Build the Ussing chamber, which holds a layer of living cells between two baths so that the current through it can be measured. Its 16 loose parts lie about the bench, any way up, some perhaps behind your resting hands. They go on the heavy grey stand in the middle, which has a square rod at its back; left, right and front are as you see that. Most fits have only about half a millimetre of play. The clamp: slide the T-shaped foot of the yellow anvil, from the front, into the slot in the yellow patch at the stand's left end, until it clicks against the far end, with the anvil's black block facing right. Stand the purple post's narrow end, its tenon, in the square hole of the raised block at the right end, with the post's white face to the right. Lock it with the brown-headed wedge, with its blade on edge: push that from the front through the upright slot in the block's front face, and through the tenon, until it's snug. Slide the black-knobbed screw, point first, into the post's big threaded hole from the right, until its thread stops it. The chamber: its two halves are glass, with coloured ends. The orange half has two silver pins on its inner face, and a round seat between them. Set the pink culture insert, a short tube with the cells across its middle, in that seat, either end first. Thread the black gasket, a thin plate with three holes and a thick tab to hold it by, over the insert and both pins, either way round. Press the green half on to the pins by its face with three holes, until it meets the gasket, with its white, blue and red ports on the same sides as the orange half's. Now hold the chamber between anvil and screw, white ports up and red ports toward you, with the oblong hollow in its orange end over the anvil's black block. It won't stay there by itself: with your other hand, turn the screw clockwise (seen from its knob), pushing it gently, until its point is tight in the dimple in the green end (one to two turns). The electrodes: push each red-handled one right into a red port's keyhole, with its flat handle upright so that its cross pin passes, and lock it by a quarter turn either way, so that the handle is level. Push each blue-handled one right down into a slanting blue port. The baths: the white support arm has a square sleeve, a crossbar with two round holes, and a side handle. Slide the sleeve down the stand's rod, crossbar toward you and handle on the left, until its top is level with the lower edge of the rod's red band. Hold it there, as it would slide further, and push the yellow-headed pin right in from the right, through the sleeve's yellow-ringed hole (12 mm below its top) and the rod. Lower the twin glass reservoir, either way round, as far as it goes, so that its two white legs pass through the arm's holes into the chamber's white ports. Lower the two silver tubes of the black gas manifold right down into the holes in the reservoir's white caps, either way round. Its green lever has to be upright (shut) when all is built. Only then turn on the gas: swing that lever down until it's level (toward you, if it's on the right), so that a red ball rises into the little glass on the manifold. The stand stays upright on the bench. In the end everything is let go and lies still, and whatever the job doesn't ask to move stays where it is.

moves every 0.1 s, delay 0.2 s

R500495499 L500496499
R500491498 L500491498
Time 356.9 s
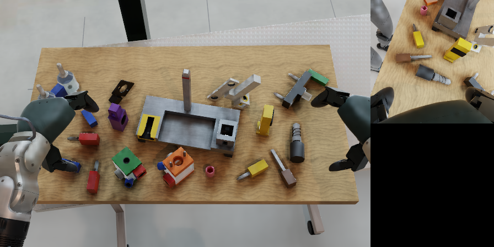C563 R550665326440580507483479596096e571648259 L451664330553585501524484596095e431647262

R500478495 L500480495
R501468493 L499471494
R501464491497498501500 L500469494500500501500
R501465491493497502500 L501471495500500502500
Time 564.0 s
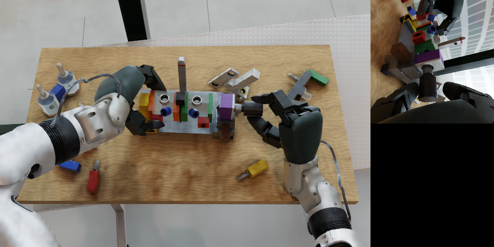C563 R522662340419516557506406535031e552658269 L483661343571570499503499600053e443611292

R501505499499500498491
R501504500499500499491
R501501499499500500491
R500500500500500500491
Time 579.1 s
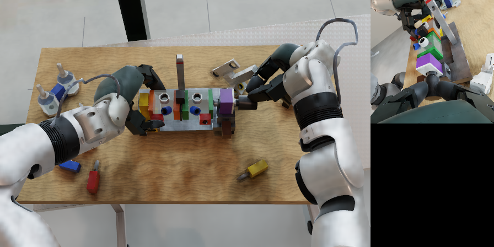C563 R521659343417548470503556583009e543627296 L483661343572570500501499600053e442611291

R498501499
R498501499
R500501499499500500505
hold
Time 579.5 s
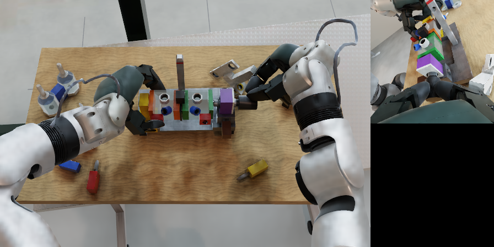C563 R520659343417547470503557582006e543627296 L483661343572570500501499600053e442611291

hold
R500501500500500500505
hold
hold
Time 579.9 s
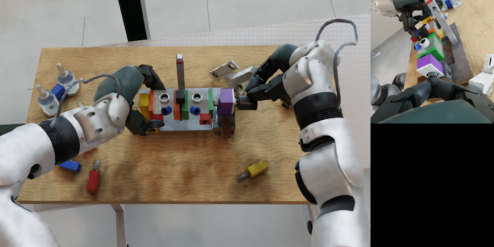C563 R520659343417547470502557582002e543626296 L483661343572570500501499600053e442611291

hold
hold
hold
L499500501
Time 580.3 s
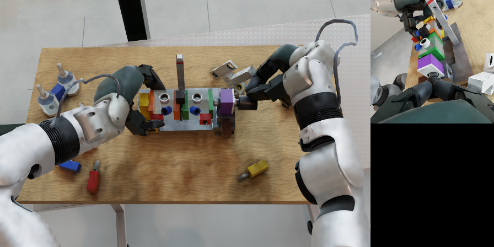C563 R520659342417546469502558582000e543626296 L483661343572570500501499600053e442611292

hold
L499500501501499500490
L499501502
L499501502
L498500502
L499501501
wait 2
R504498499500500499490
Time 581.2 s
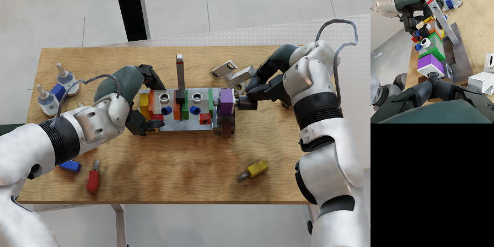C563 R520659342417546469502558582000e543627296 L483661343572570501501498600053e442612292

R507494498
R511490497508501499540
R514487497516501499540
R512487496527501500539
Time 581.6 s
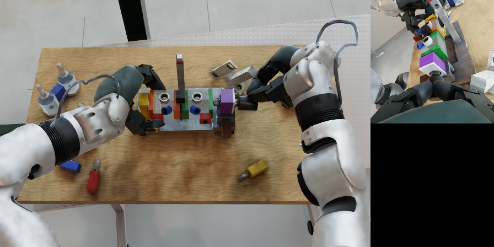C563 R521659341417547468501557582004e546629294 L483661343572569501501498600053e442612292

R510490497533502500528
R507489497538501501519
R505487498539500502513
R505482503543500501509
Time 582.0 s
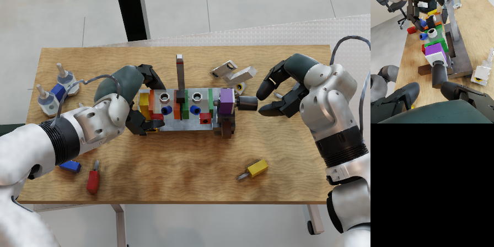C563 R525661337417554484502531595034e556640285 L483661343572569501500498600053e442612292

R506482504544501500507
R506485504544501499506
R506487504544501499505
R505488504543501498505
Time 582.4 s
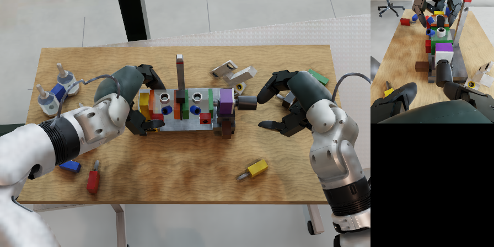C563 R525662336416553510501482598038e558652272 L483661343572569501500498600053e442612292

R504490503543500498505
R502493503542501498505
R499496502541500498500
R495498503536500498500
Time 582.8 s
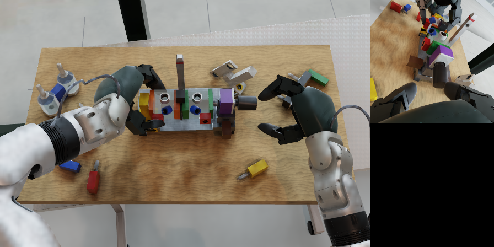C563 R525662338416542534502439579039e557657265 L483661343572569501500498600053e442612292

R492501503531499498500
R491501504519499499500
R492501504509499498500
R496499503504499498500
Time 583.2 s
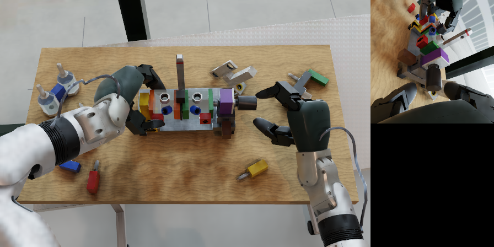C563 R523663339416530545502419558039e554658265 L483661343572569501500498600053e442612292

R499497502503500498500
R501496501503500498500
R501495501503500499500
R501495501503500499500
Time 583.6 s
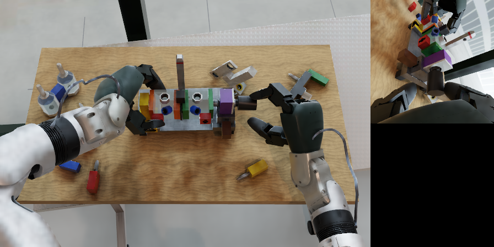C563 R522664340416530545502418558039e553658267 L483661343572569501500498600053e442612292

R502495501503500499500
R502496501
R502497501
R502498501
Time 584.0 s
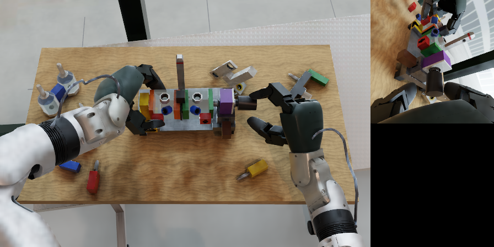C563 R521663340416529545501417556039e553658267 L483661343572569501500498600053e442612292

hold
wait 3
R498500502
R495501504
R493502505501500499500
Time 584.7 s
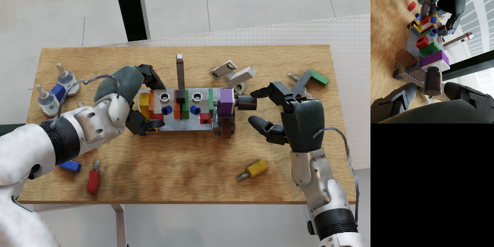C563 R522662341416529546501417555039e553658268 L483661343572569501500498600053e442612292

R492503505
R493504503500500500495
R495503501499500500495
R497502499499500500491
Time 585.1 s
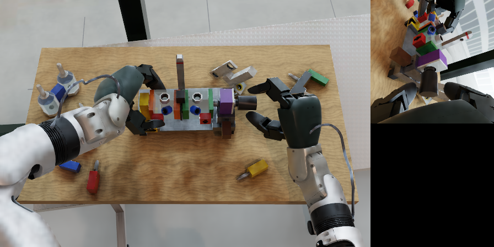C563 R520663343417529547501416554039e552657269 L483661343572569501500498600053e442612292

R497501499499499500495
R497502499499499500491
R497502499499499500491
R498501499500500500491
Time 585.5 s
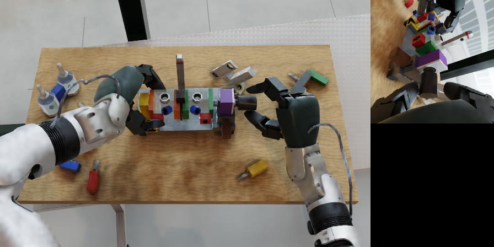C563 R520663343417529547501416554034e552657270 L483661343572569501500498600053e442612292

R499501499500500500491
R499500500500500500491
R499500500500500500491
R500500500500500500491
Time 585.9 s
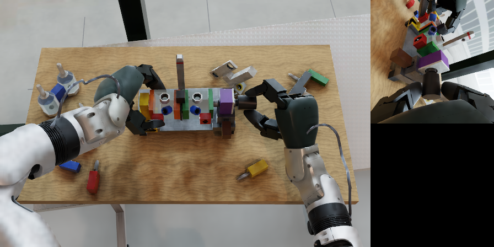C563 R520663342416530546500416555024e552657269 L483661343572569501500498600053e442612292

R500500500500500500495
R500500500500500500495
R499500500490500500495
R498499500480500500505
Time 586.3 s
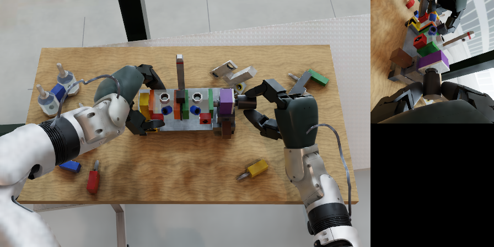C563 R520663342416530546500416555024e552658269 L483661343572569501500498600053e442612292

R498498501464500501500
R498498502453499502500
R498499502447500502500
R498499501446500502500
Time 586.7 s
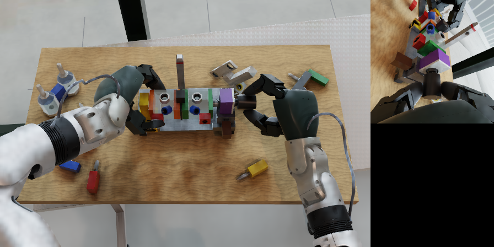C563 R519664342418547532498441581023e552657270 L483661343572569501500498600053e442612292

R498500500454501502500
R498501499463501502500
R498501499479501502500
R498501499490500502500
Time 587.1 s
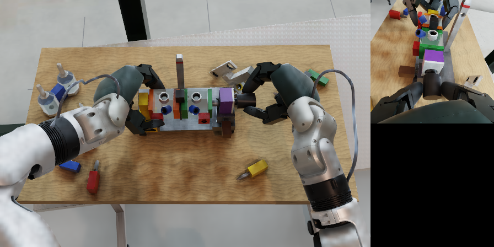C563 R519663342418557502499496600023e552651279 L482661343572569502500498600053e442612292

R498500499497499502500
R498500499
R498500499
R498500499
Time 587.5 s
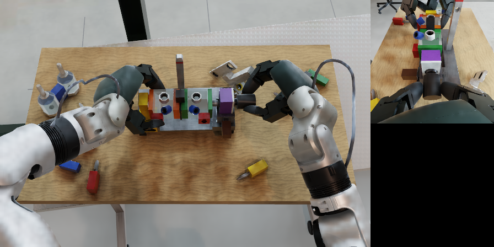C563 R519663342418557499500501600023e552649281 L482661343572569502500498600053e442612292

R498499499
hold
hold
hold
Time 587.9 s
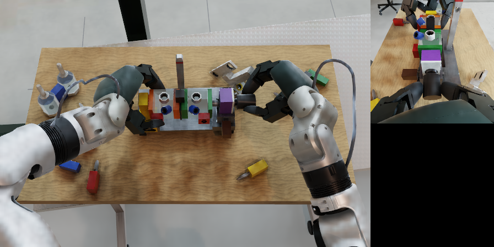C563 R519663342417556499500502600023e552649282 L482661343572569502500498600053e442612292

hold
R499499500500500501522
R499499500500500500522
R500499501511500500515
R505499502522502500511
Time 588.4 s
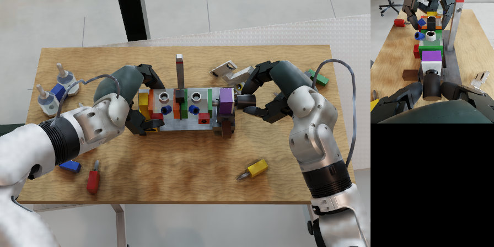C563 R518663341417555497498502600030e552651279 L483661343572569502500498600053e442612292

R505498501537502501508
R505495502548502501506
R503493501555502500506
R503493500556502499505
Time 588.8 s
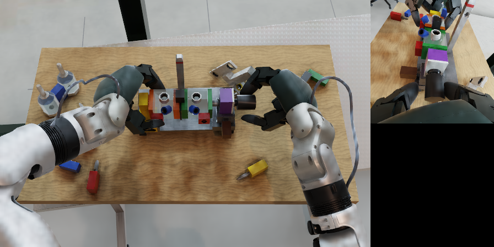C563 R518664342415549521500460592034e552655273 L483661343572569501500498600053e442612292

R502496499547501499505
R501500497537500499505
R500503497520499499495
R500504497508500499495
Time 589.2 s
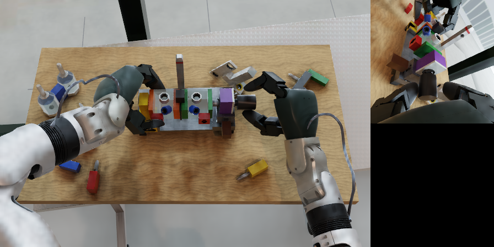C563 R519662343416530545502419558035e552658269 L483661343572569501500498600053e442612292

R500504498502500498491
R501504499501501498495
R502504499500501498491
R502503499500501498491
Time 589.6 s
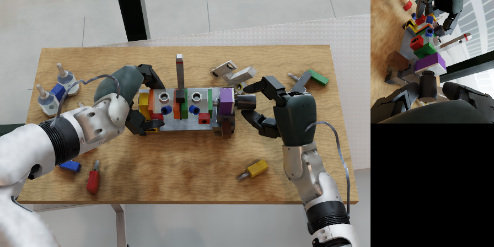C563 R519662343415528545501416555031e551657270 L483661343572569501500498600053e442612292

R502503499500501499491
R502502500500501499491
R501501500500501499491
R501501500500500500491
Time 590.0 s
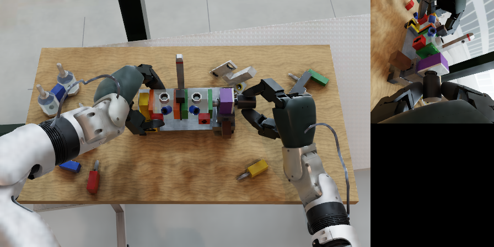C563 R519663342416529546501416555023e552657270 L483661343572569501500498600053e442612292

R501501500500500500495
R501501500500500500495
R500500500489500499495
R499500501479500499505
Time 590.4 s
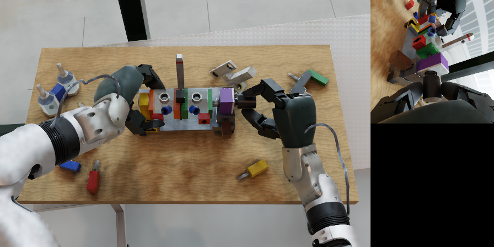C563 R519663342416529546501416554023e552658269 L483661343572569501500498600053e442612292

R499500502463500500500
R499500502453500501500
R499500501447501501500
R499501501445501502500
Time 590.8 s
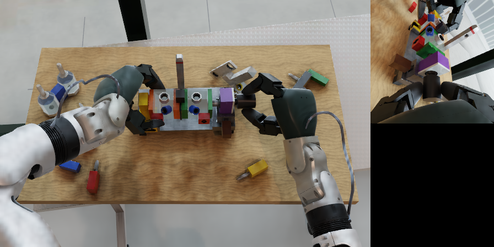C563 R519663342417546532497440580023e552657271 L482661343572569502500498600053e442612292

R500501501454502502500
R500502500463501502500
R500502500479501501500
R500502500490501501500
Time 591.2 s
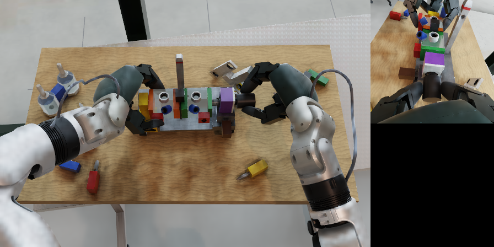C563 R518662342417556502498493600023e552652279 L482661343572570502500497600053e442612292

R500501500497501501500
hold
hold
R500501500498500501526 L500499500500500500532
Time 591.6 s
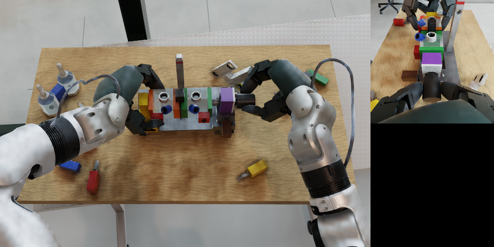C563 R518662342417556499499500600023e551649282 L482661343572570502500497600053e442612292

R500500500499500501526 L500500500500500500532
R501495500500499500518 L497496500500500500524
R501489499501498500512 L495489502502500499517
R504481500501499500509 L487481500501502499512
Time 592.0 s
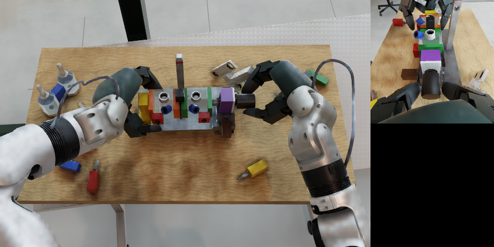C563 R519663342417556498500503600034e552648282 L481662343571571501499500600067e441611291

R506475500501499500507 L480476498501504500508
R501474500501499493513 L469473491500508501507
R495477500501499486512 L462474483499512502506
R486484499501500477510 L455475476498514503505
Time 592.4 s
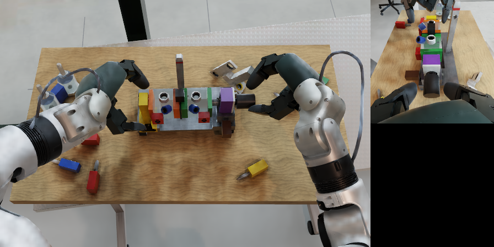C563 R521656342418558498499503600040e553645284 L472656342571571499501501600074e436608286

R483489500501501472507 L453477472498516504505
R483498500501501475506 L453479470497516504500
R486506501501502480505 L453481471497516504500
R492510501501502488505 L457482476498514504500
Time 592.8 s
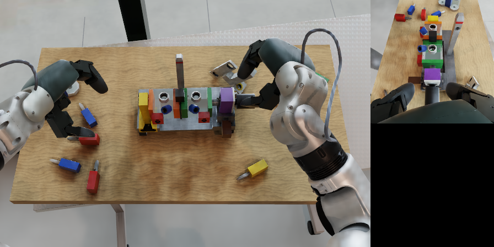C563 R515651342437578497498502600045e551639289 L454648333567573485515506599075e428604274

R496507502502501494505 L462483479499513504500
R499502502502501498505 L471486484499511503500
R500499503502501499505 L476488487500509502500
R500498503 L484493492500507501500
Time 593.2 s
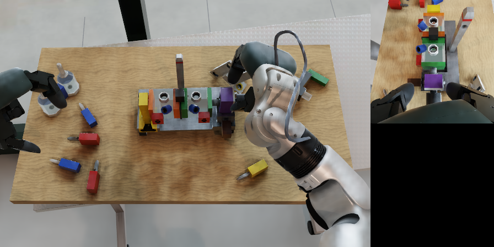C563 R513655341444583496499504600046e548637291 L439642324561574473528511595075e425604267

R500497503503500499500 L490494495500505501500
R500497503503500499500 L496496499501503500500
R501497503503500499500 L500496501
R501497502 L501497502
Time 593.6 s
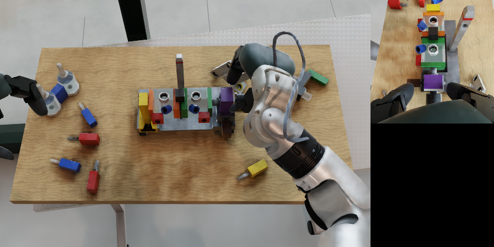C563 R513656341445583497499503600046e548637291 L434641321557575467534515593075e424604266

R500498501 L502497502
L502497502
L502497502
L501497502
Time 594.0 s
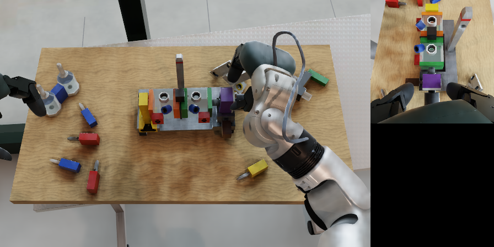C563 R513655342445584498499502600046e548637291 L435641321557575467535514593075e424604266

L501498502
hold
hold
hold
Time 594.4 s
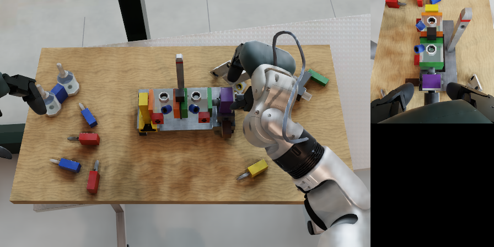C563 R513655342445584498499502600046e547638291 L435640322557575468535513593075e424604266

hold
R498503500499501500500
R496507501498502500500
R494511501
R494513501
R496511500
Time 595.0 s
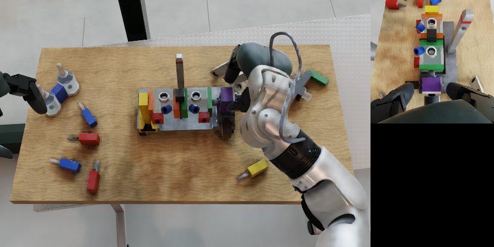C563 R511657342444583498500503600046e546638291 L435640322557575468535513593075e424604267

R499507500
R500503500500500499488
R500502500500500499488
R500502500500500499492
